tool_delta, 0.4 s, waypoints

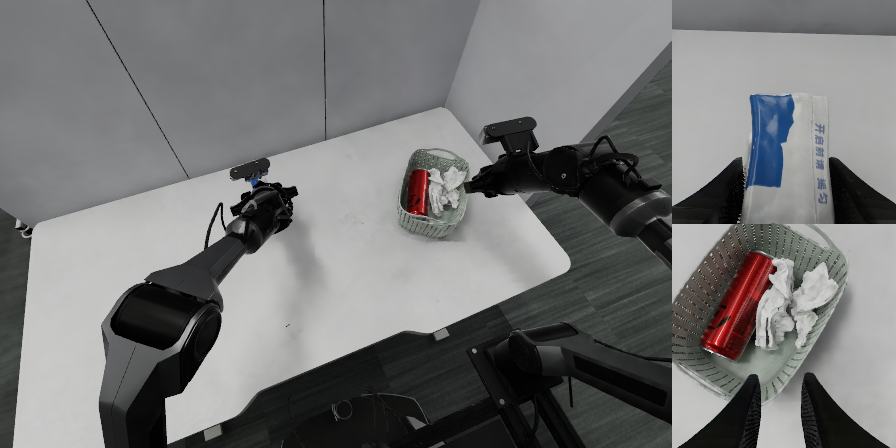R 283 495 383, -10 83 55, 96 -5 26, 21. L -172 629 440, -26 71 66, 93 -1 38, 42. Camera 717, 0 87 50, 100 0 0

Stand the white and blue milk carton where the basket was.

R500500500501499499499 L491493506501499501530
